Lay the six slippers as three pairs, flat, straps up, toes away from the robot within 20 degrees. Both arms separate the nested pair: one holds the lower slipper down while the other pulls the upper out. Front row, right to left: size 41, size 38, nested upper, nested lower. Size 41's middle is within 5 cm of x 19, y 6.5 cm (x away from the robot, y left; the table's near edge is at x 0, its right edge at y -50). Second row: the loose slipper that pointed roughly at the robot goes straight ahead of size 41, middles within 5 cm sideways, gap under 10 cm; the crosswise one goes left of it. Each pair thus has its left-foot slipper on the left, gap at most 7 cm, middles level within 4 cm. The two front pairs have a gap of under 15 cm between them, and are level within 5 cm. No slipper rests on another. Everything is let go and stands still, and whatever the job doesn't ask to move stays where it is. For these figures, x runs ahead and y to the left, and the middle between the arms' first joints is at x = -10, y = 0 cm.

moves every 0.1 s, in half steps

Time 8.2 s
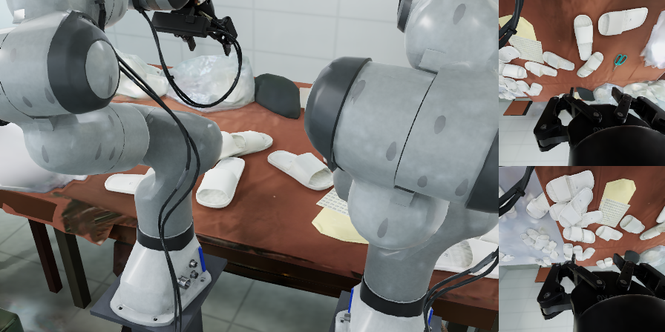C532 R609601486516588544408497539087e538556354 L477602538518588543408500539088e432556395

R489510511497502501500 L500508500497506501500
R479518520 L501514498497510501500
R464530535494504504500 L501526498495518502500
R462534541494506504500 L501534496494524504500
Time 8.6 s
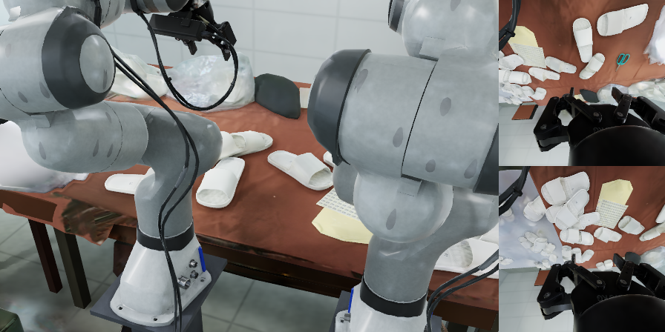C532 R604606490515590541409496542087e540553356 L477605537520590539412499548088e430556397

R459538544491506505500 L499540497492524503500
R459536542494506504500 L501538498492524503500
R460534540494506504500 L500538496492526503500
R460534540494506504500 L500540496491526505500
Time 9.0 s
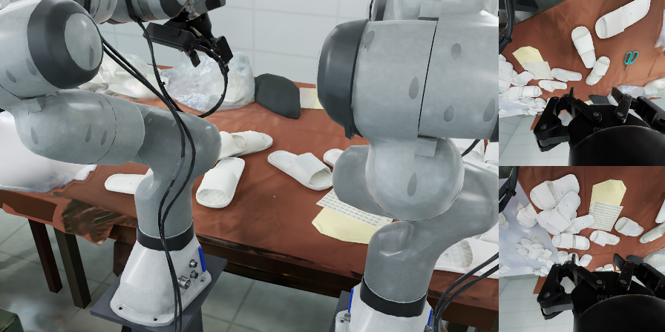C532 R595614498514593535411496546087e542546364 L477614536524592529423500564088e426553402

R460538540493506506500 L499540497493526506500
R461536543493506506500 L501540498495526507500
R460536540494506504500 L499540497493524506500
R459536542494506504500 L499542497493524506500
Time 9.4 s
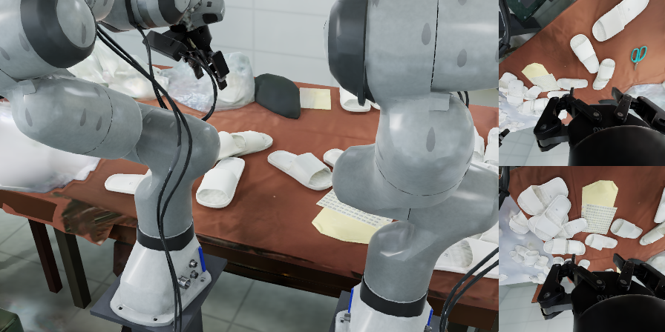C532 R588621505512594530413495549087e545540373 L477621535524595522435500576088e423550407

R460538540493506506500 L498542499495526507500
R462538541493504506500 L501540498495526507500
R462538541493504506500 L501542498495526507500
R460538540496506505500 L501544498495526507500
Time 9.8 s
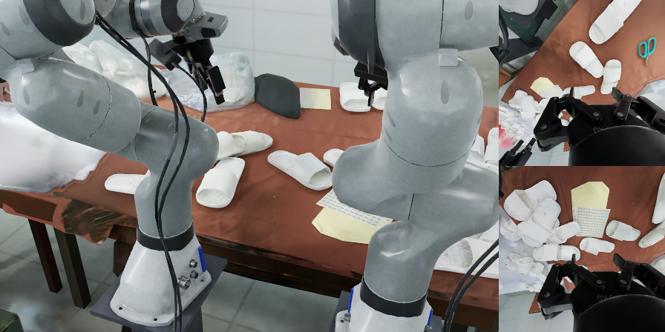C532 R579631514509597525416494553087e549533387 L477631534523597512453500588088e422545415

R460538540496506505500 L498544499497524507500
R460540540493506506500 L498544499497524507500
R460540540493506506500 L499546497497526507500
R461540543495506507500 L501546498497526507500
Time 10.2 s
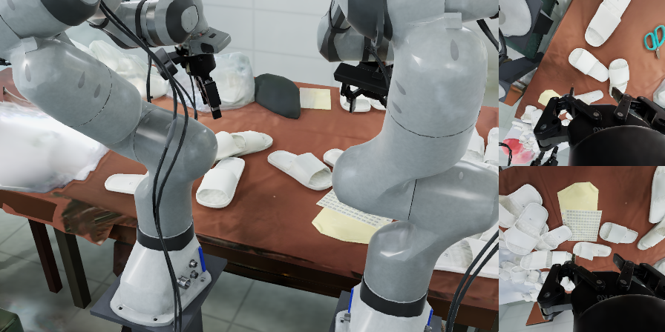C532 R570639522506598520418493557087e552530400 L477641533519598505471500596088e423541423

R465540540496506505500 L500546500499524508500
R465540538494506504500 L498546499499524508500
R465540540494506504500 L499550497499526508500
R465542540494506504500 L501550498499526508500
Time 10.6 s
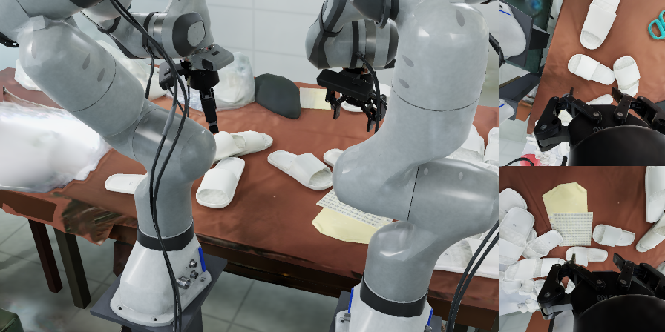C532 R562648529503599516421492561087e556529414 L476651533513599501490500599088e425538431

R467544539496504505500 L501550498499524508500
R465544540496504505500 L498548499499524508500
R465542538494506504500 L498548499501524507500e511488543
R465542538494506504500 L498548499501522507500e513488544
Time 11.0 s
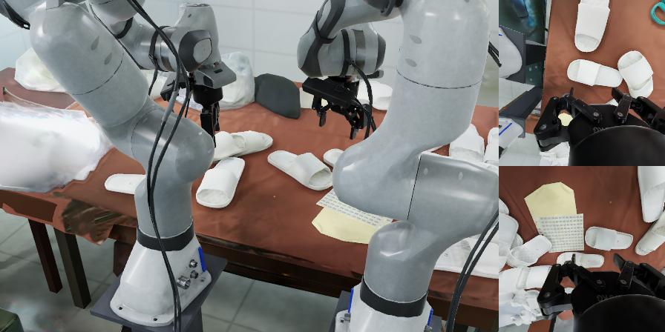C532 R554658537499599512424492564087e561531429 L476661532507600499508500600088e429534440

R467544539496506505500 L499550497501520507500
R468546537496504505500 L500550500501520507500
R467548534496504505500 L500548500502518505500
R470542531496504505500 L500544500500516504500
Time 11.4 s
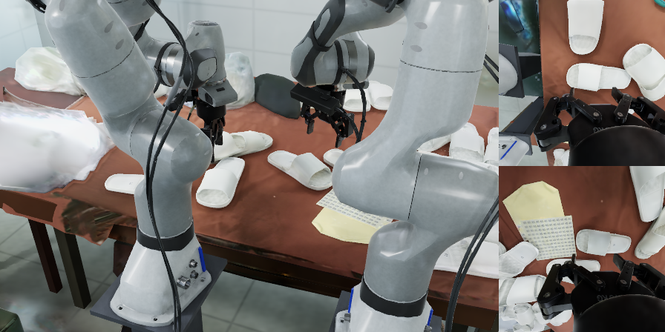C532 R547667543496600508426491567087e565536442 L476671531502600499522500598088e435532449

R482528523 L498528499501510503500
R489524517497502501500 L500522500501506503500
R490522513 L500518500
R488526513499502502500 L500520500499504502500
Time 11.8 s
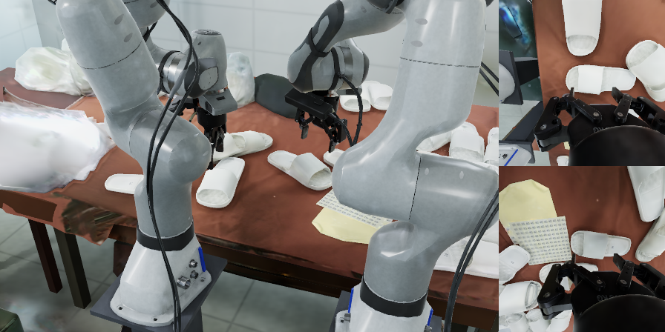C532 R544673547494600507427491568087e567539449 L476675531500600499526500597088e439531454

R490520513 L502516501
R494514509500502500500 L502510501500504500500
R495508507 L500506500
R498510506 L498508499
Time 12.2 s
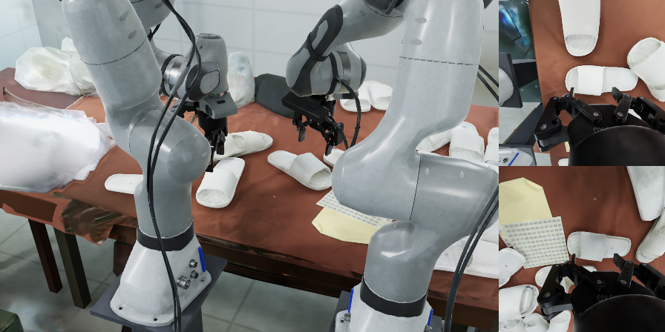C532 R543675548494600507428491569087e567541452 L476677531500600499528500596088e441530457

R500512504 L500510500
R498516506 L502510501
R498516506 L503510499
R499510504499500502500 L500506500
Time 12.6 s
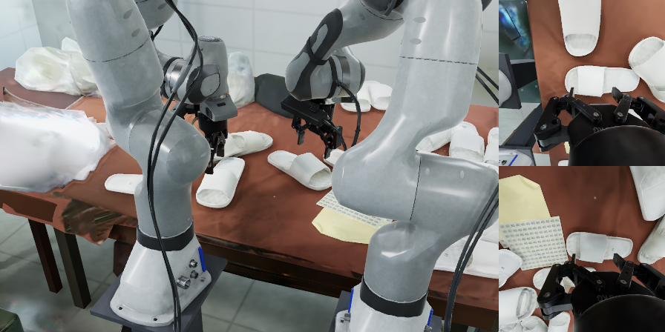C532 R542678548494600506428491569087e568542454 L476679531500600500528500596088e442530458

R501502503
hold
hold
hold
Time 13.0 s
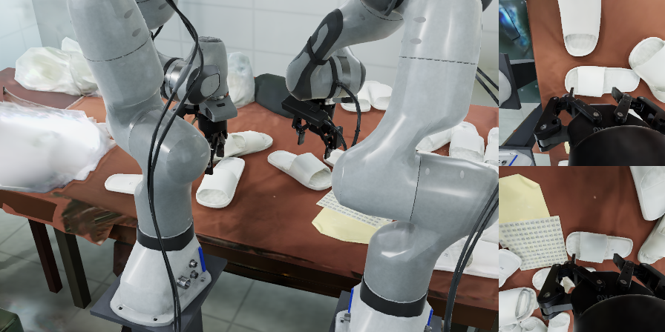C532 R542678549493600506428491569087e568543454 L476679531500600499528500596088e443530459

hold
hold
R499516502 L502516501
R499532504 L503532499500502500500
R497550507 L503550499
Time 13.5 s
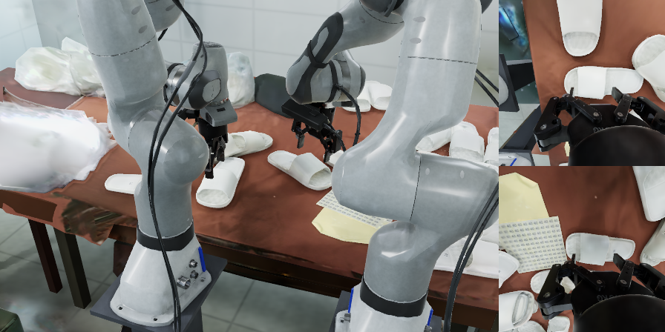C532 R542682549492600506428491569087e568544456 L476683531500600499529501596088e448530463

R497556507 L502554501
R497546507 L501546503
R500534506 L502534501
R500522504 L504522501
